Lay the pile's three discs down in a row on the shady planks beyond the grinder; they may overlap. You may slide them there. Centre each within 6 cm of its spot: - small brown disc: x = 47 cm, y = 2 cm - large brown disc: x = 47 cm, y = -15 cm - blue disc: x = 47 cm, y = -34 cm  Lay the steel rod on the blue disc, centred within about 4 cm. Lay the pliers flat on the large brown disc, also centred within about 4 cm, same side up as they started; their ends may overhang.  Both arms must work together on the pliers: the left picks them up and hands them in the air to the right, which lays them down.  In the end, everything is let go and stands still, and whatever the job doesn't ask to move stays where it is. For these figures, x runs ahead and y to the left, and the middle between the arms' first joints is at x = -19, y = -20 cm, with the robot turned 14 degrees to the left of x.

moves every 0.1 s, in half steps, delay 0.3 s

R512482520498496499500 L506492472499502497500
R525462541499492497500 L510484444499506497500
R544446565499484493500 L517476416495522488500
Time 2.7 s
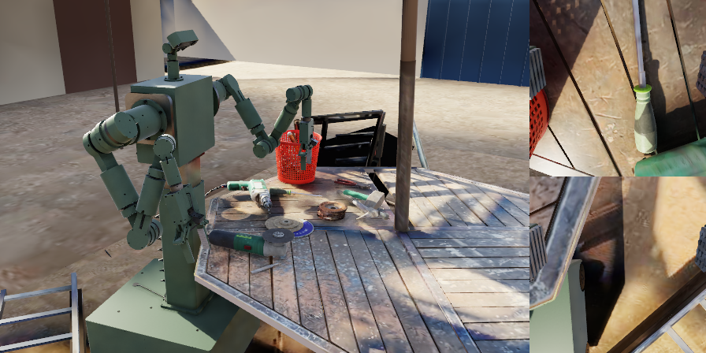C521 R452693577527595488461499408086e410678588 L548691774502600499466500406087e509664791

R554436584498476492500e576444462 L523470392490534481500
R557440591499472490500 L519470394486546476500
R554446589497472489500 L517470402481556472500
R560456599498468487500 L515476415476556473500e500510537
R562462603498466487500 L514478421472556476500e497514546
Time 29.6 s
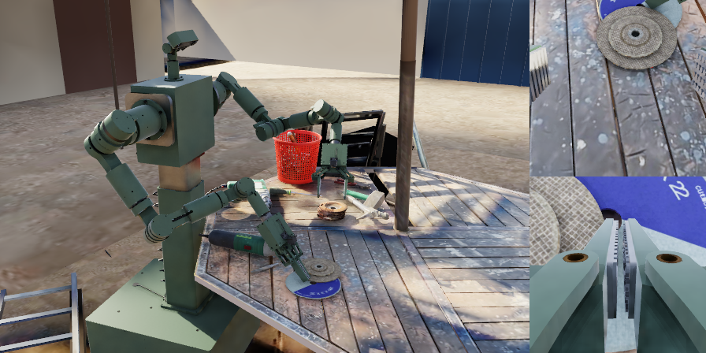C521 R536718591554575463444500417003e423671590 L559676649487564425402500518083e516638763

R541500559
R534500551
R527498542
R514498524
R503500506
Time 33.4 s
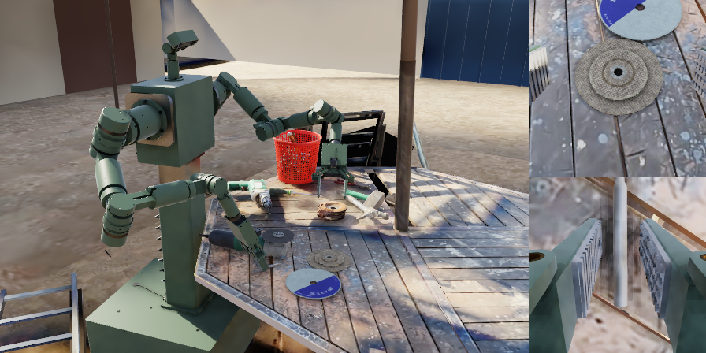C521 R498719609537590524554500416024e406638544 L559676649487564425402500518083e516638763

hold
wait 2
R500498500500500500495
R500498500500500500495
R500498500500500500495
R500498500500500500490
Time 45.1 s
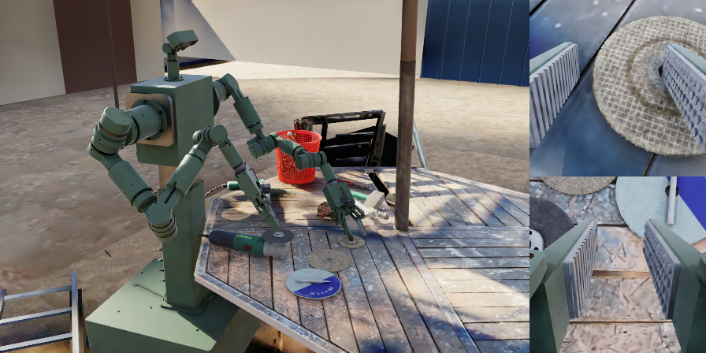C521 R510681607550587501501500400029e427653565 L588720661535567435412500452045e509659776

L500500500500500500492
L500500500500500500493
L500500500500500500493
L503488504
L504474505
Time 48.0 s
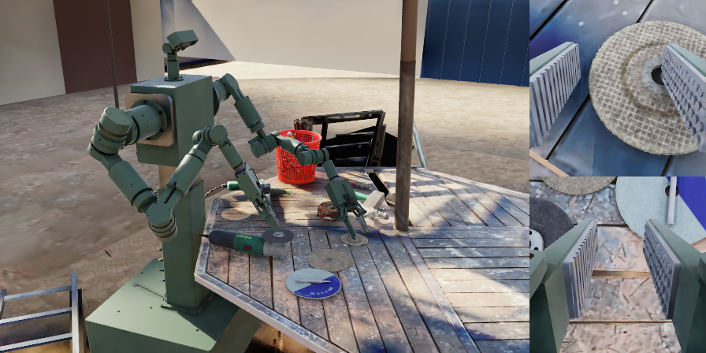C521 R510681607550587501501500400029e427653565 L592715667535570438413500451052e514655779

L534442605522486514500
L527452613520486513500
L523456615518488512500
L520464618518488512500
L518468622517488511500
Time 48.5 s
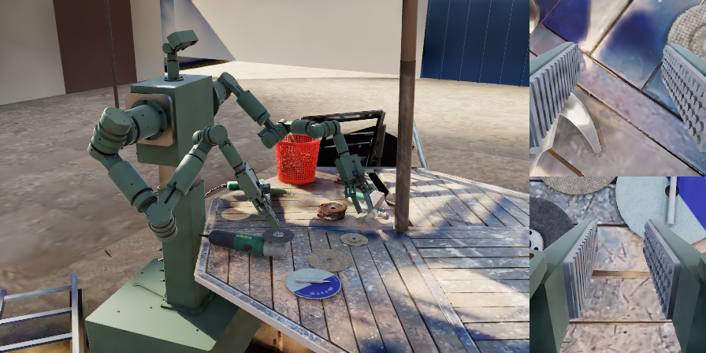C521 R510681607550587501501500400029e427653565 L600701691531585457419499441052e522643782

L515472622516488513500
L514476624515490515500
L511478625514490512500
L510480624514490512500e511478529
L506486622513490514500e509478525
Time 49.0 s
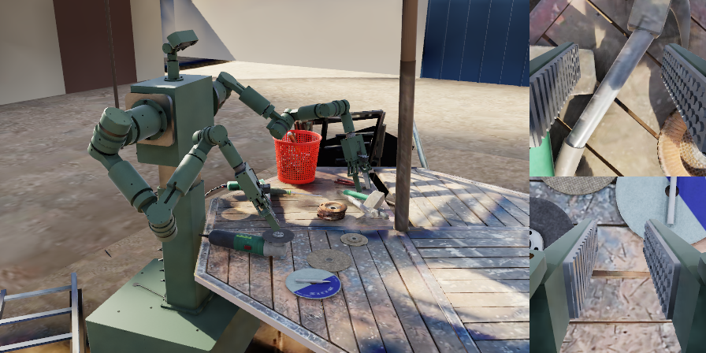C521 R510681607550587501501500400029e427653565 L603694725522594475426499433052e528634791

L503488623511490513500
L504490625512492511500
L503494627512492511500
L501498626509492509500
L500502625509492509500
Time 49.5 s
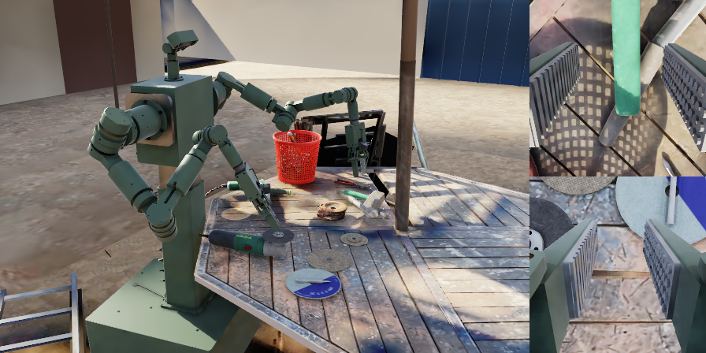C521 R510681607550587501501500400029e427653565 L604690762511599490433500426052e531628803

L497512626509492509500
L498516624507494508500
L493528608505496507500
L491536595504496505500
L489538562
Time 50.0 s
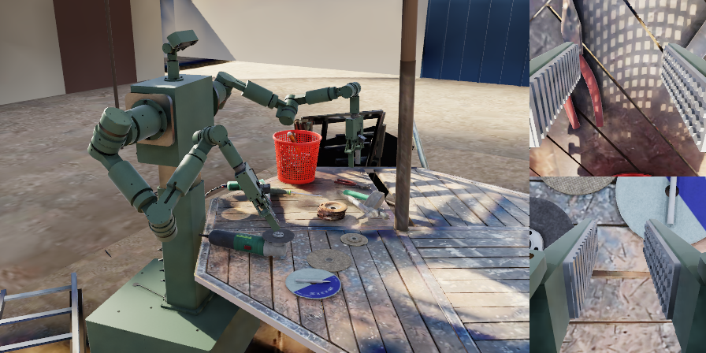C521 R510681607550587501501500400029e427653565 L604692793503600497437500423052e531625814

L489538533
L495522513e493522501
L498506504e499510493
hold
hold
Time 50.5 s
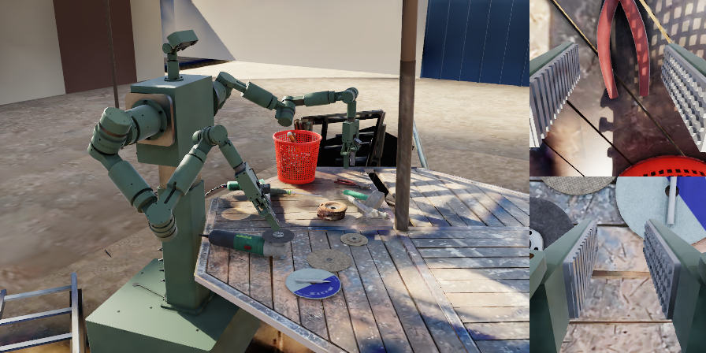C521 R510681607550587501501500400029e427653565 L602701808501600499438500421052e529628822

hold
L495528502501492503522
L490558501501484503522
L487566502503484504517
L487564502503486504500
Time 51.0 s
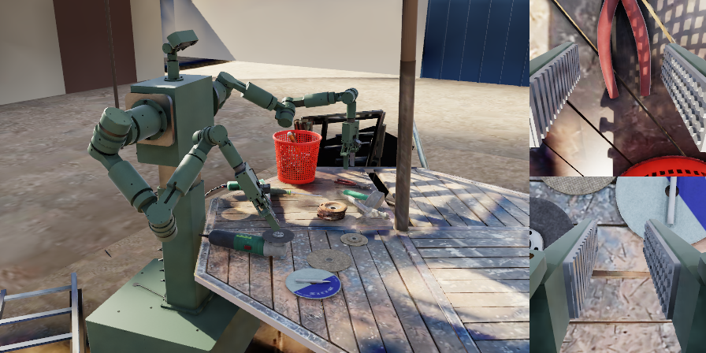C521 R510681607550587501501500400029e427653565 L601703808501600499440500420057e528630821

L493550501501490503500
L495538502501494503500
L497524501
L498518499
L498514499
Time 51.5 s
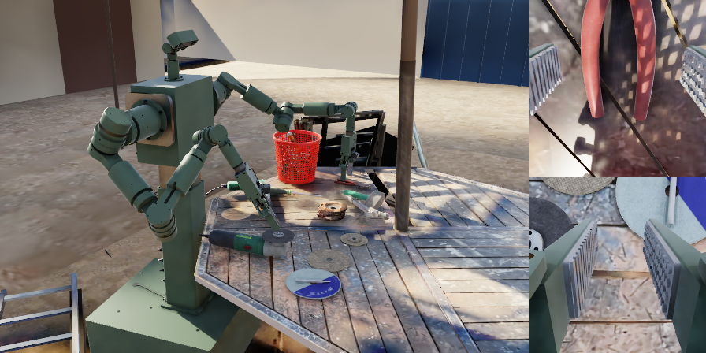C521 R510681607550587501501500400029e427653565 L599718808498600501450500414073e527635819

L500512500
L500510500
L500508500
L500504500
hold
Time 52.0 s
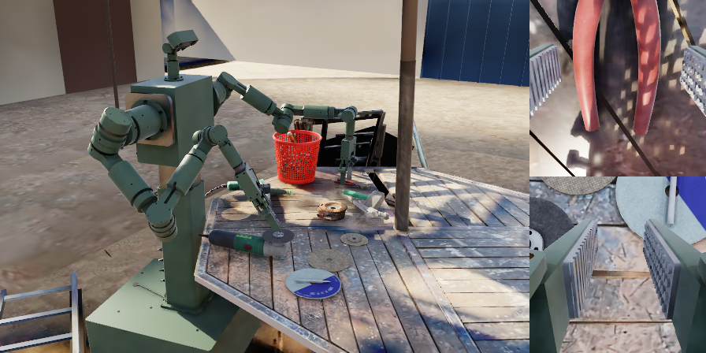C521 R510681607550587501501500400029e427653565 L599722808498600501450500413073e527636818

hold
hold
R500500500500500500525 L500500500500500500491
R500500500500500500525 L500500500500500500491
R500500500500500500518 L500500500500500500482
L500500500500500500482
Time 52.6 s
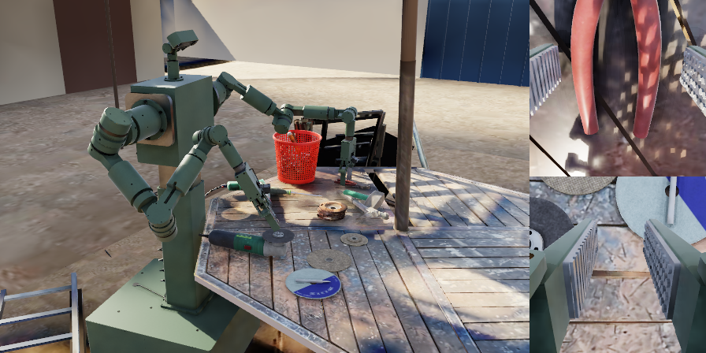C521 R510681607550587501501500400036e427653565 L599722808498600501450500413072e527636818

L500500500500500500482
L500500500500500500482
L500500500500500500491
L500500500500500500491
L501482498500502500491
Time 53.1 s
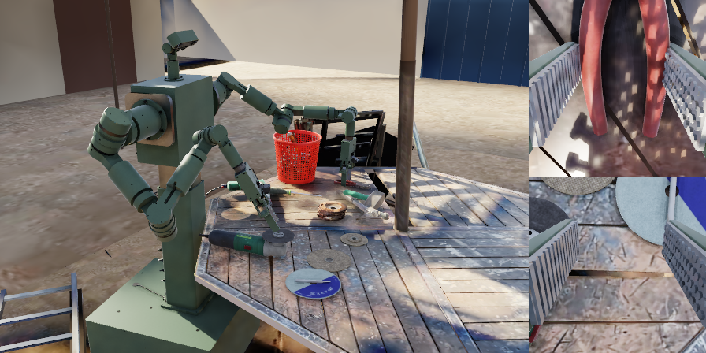C521 R510681607550587501501500400053e427653565 L599722808498600501450500413050e527636818

L501464494500504500490
L511458483499528497490
L518460476499550497490
Re501512514 L514450449500560500490
Re502514517 L510438423500566500490
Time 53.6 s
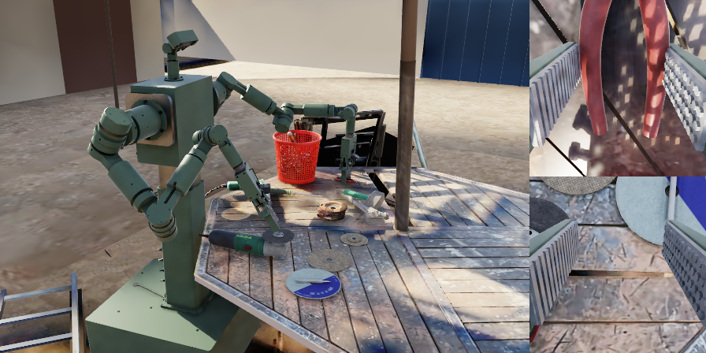C521 R510681607550587501501500400053e427653565 L599716806499600501441500419050e528634817

L494440408500566500490
L476450398500566500490
L464462391498566499490
L456470394500564500490
L449476394501562498490
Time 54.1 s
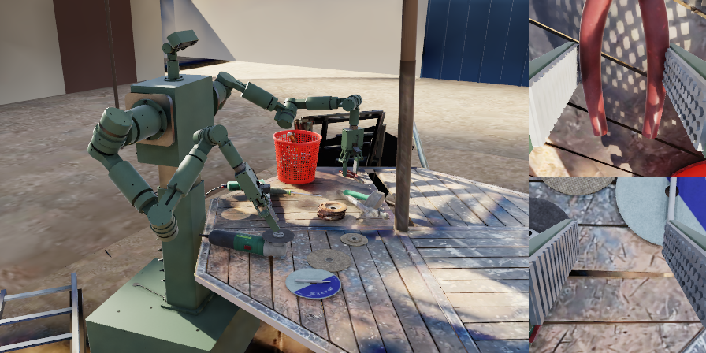C521 R510681607550587501501500400053e427655567 L597701783499600502403499474050e531629809

Re500510512 L447480393498560499490
Re501512514 L443486396500558500490e494518449
L441486395500554500490e492518443
R501498535501496498500 L435488394500552500490
R503496565499494497500 L433488397500550500490
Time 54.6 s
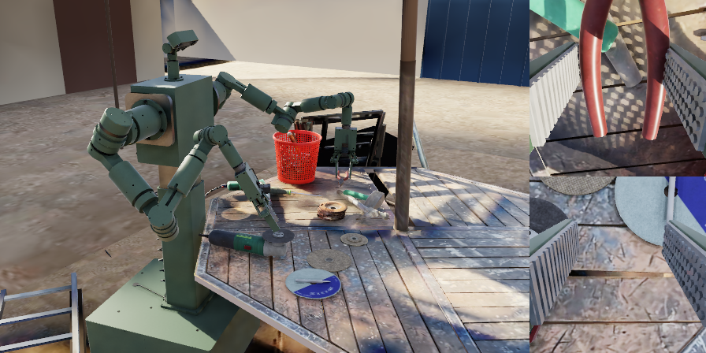C521 R510681607550587501501500400053e428656570 L583695754500600502405500532050e530632799

R504496600500488496500 L431490401500548500490
R507494625501482494500 L429490400500546500490
R507494629501478494500e535512574 L428492403500540500490
R506494631501476494500e530514578 L425490404498538499490
R504494634501476494500 L421488407498534499490
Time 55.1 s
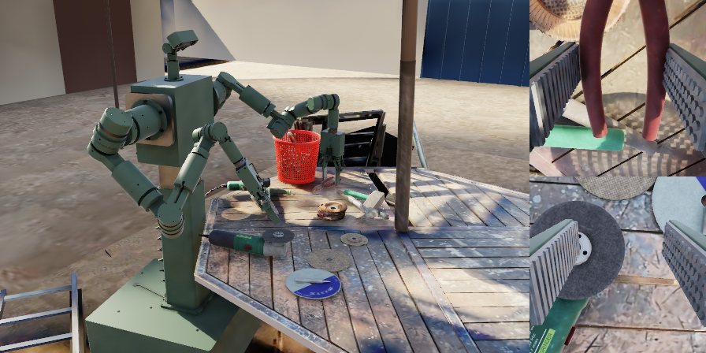C521 R511680627552585505510500401053e433657578 L566693729501600502426499568050e527633785

R505494633502476492500 L419488410500530500490e470504426
R506494631502476492500 L424488422500526500490e467504432
R506494631501478494500 L428490428499520502490
R505494619503482495500e515500572 L447492451500514500490
R504494609503484495500e510502574 L461492467500508500490
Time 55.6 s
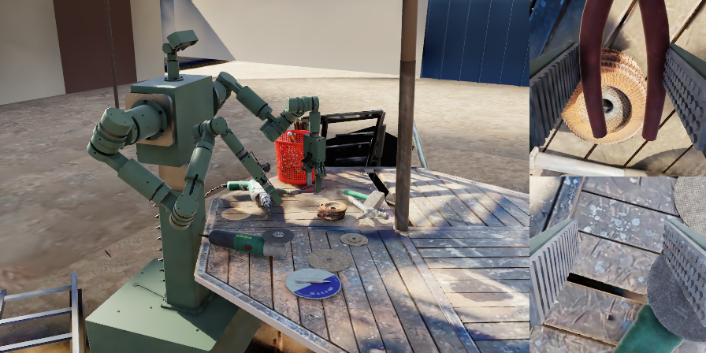C521 R512678663555581519532500405053e441658596 L546690705502600501450500587050e522633769

R502498583501490498500 L482496483
R501498556500494500500 L497498496
R501498528 Le492510493
R499500506 Le492510493
hold
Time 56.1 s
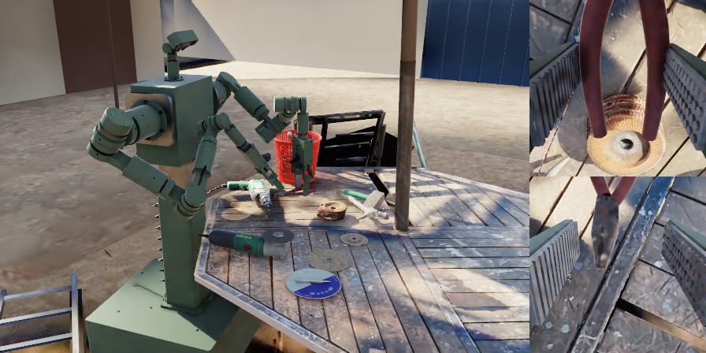C521 R514677688555579527544500410053e444657610 L537689698501600501456500590050e518633762

hold
hold
R516524509
R533550518
R531548515
R525538509
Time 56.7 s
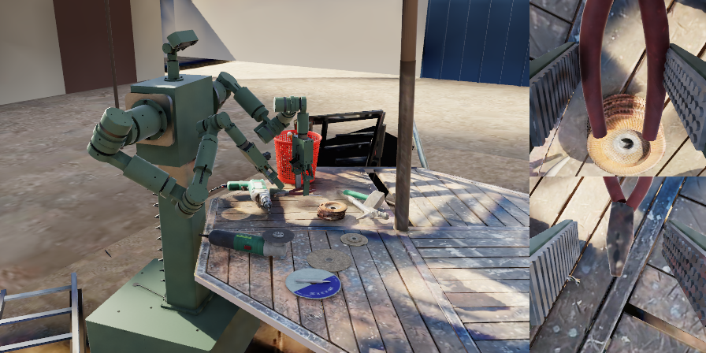C521 R515679690555579527544500410053e445657612 L537689698501600501456500590050e517634761

R513520505
R502506501
hold
hold
R500500500500500500460
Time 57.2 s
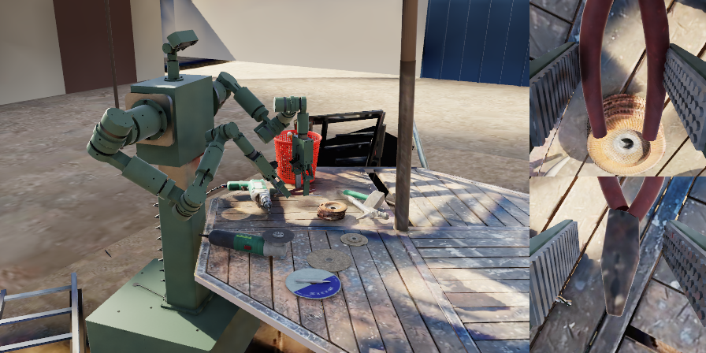C521 R520687692555579527544500410053e443658612 L537689698501600501456500590050e517634761

R500500500500500500460
R500500500500500500460
R499500502500500500470
R499500502500500500470
R499500502500500500471
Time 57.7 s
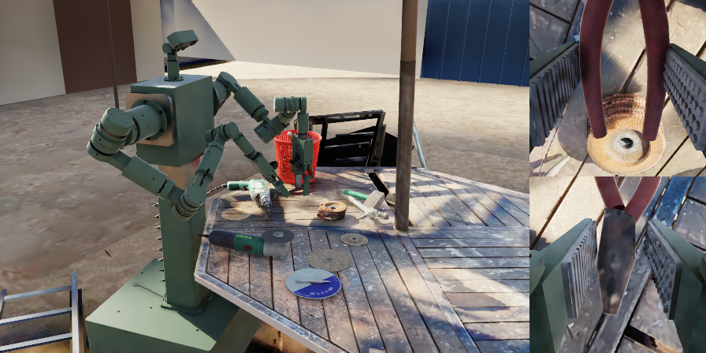C521 R521687692555579527544500410030e443658612 L537689698501600501457499590050e517634761

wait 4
L499500497500500500526
L499500497500500500526
L500500500500500500522
L499500502500498500506
L500500500
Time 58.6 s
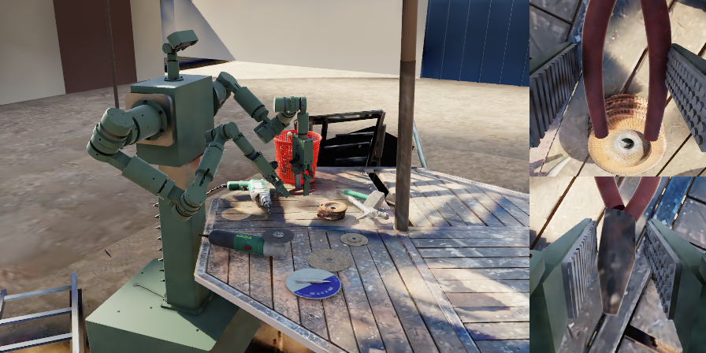C521 R520687692555579527544500410030e443658612 L537689697501600501457500590071e517634761

hold
hold
L507472504
L514444508
R514506471500506500490 L546446521
R526512444500510500490 L575458534
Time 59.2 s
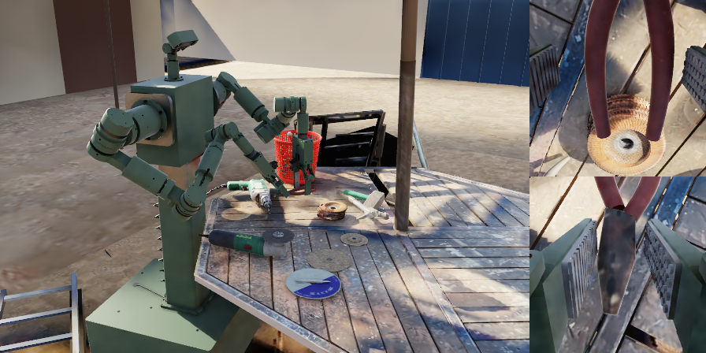C521 R520687692555579527544500410030e443658611 L538686698501600501456500590074e518632761

R541514413500520500490 L577470538
R551514394500528500490 L569480533e512476511
R555512387500534500490 L552486526e505486503
R555508384500536500490 L534492517
R555508384500538500490 L516496509
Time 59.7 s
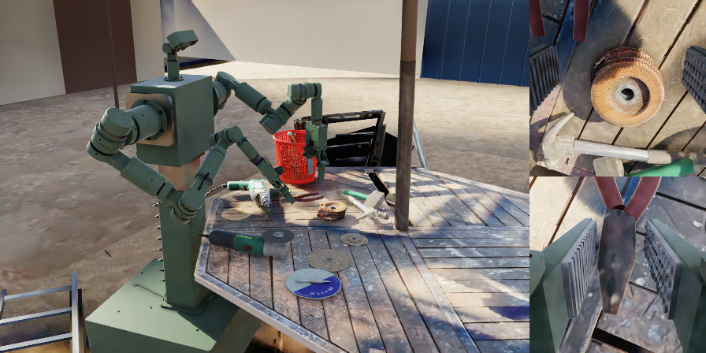C521 R529690675559579519531500405030e442659606 L554676706501600501456500590074e522623764

R555510384500538500490e498502495 L504498502
R553520387500536500490e496504495
R551530391500534500490
R541546408500526500490 Le491512491
R532562429500520500490 Le491514488
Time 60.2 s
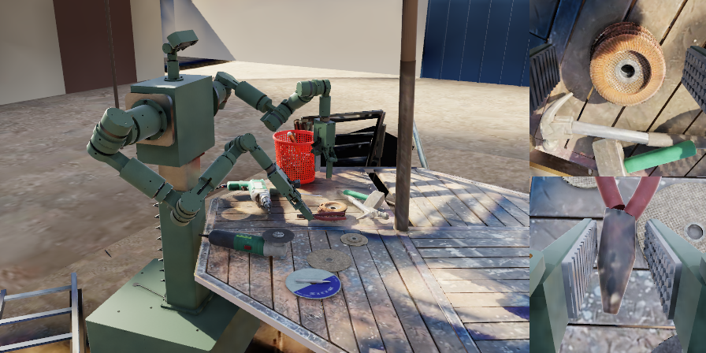C521 R545694641561579496493500400030e441660601 L558675708501600501456500590074e522621764

R516560459499510502490
R505550482
R501526494
R499506497
hold
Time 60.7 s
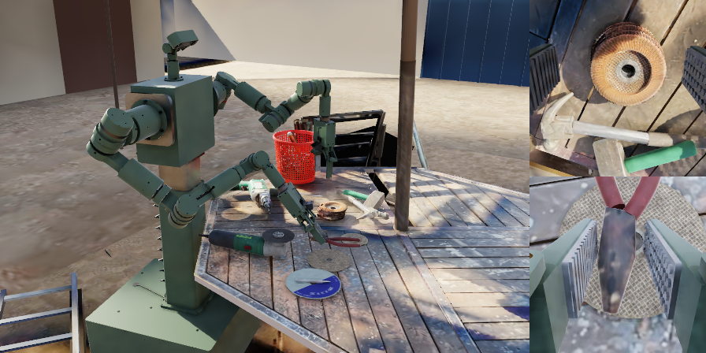C521 R551707628560579489481500402030e439661599 L559675708501600501456500590074e522622762

hold
R501520498
R501538498
R496538498
R498530499
R498524499
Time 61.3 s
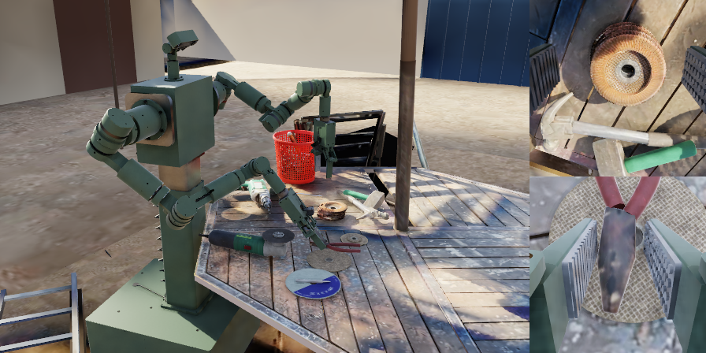C521 R551711628560579489481500402030e438662599 L558675708501600501456500590074e522622762

R498518499
R500512500
R500510500
R500510500
R500508500
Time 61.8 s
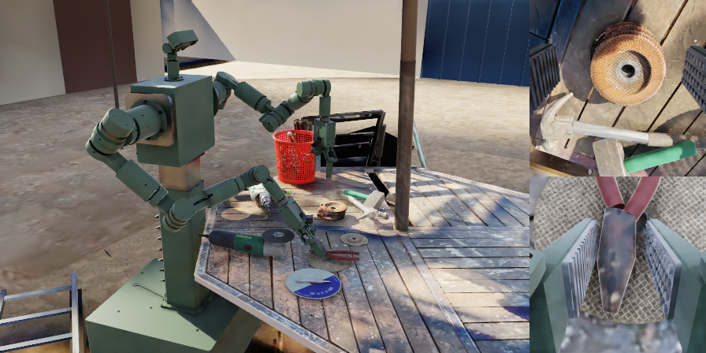C521 R551717628560579488481500402030e436664599 L558675708501600501456500590074e522622762

R498504499
hold
hold
hold
R500500500500502500521
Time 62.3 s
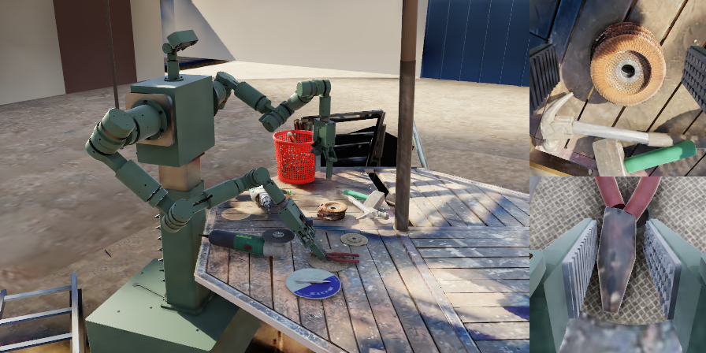C521 R551719628560579488481500402030e435665600 L558675708501600501456500590074e522622762

R500500500500502500521
R502500501500500500521
R500502500500500500508
hold
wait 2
R500480500
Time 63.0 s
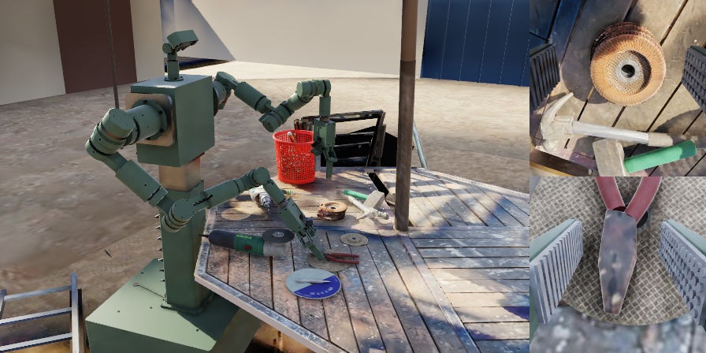C521 R551718628560579488480500402049e436664599 L558675708501600501456500590074e522622762

R500460500
R494432503
R485412503
R481416506
R478426506
R483444507
R488460505
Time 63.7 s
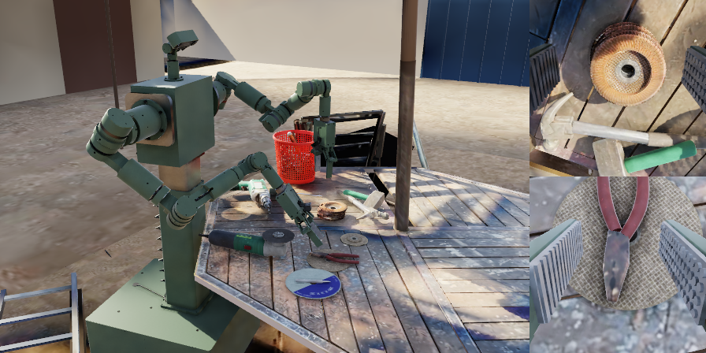C521 R548701628560579488480500402049e439661599 L558675708501600501456500590074e522622762

R495480502
R499496502
hold
hold
hold
